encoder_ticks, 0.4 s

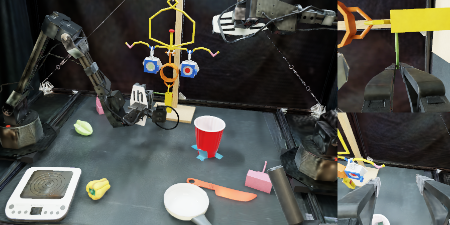R joints 9 -17 12 -63 96 82, 145 -182 385, 89 9 -45, 14 -99 8, 53. L joints 5 30 36 112 81 -67, 241 80 122, 95 -32 2, 2 0 -100, 3. Camera -808 -98 618, 88 9 -47, 12 -99 4
2150,1851,2179,1328,3137,2986,53,2108,2388,2453,3319,2972,1281,3

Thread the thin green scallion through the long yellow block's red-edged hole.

2150,1851,2179,1328,3137,2986,53,2112,2387,2463,3329,2971,1271,2
